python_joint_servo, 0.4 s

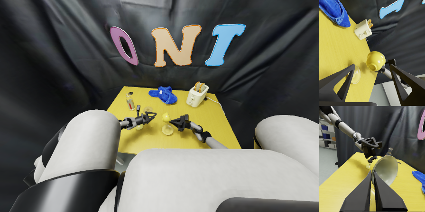R joints 7 32 -22 -86 20 -41 -63, 427 -19 148, 15 99 7, 97 -16 20, 6. L joints 1 53 -24 -101 83 25 -45, 467 102 160, 42 -91 -3, -39 -21 90, 89. Torso joints 700. Base. Camera 62 61 679, 70 0 -72, 1 -100 0
right.servo_j([0.129, 0.551, -0.381, -1.509, 0.347, -0.708, -1.104])
right.gripper.move(0.006)
left.servo_j([0.018, 0.932, -0.414, -1.767, 1.452, 0.435, -0.787])
left.gripper.move(0.089)
torso.move(0.700)
base.move(0.000, 0.000, 0.000)

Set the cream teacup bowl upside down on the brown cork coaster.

right.servo_j([0.181, 0.540, -0.381, -1.538, 0.425, -0.686, -1.064])
right.gripper.move(0.000)
left.servo_j([0.033, 0.872, -0.414, -1.735, 1.488, 0.435, -0.825])
left.gripper.move(0.090)
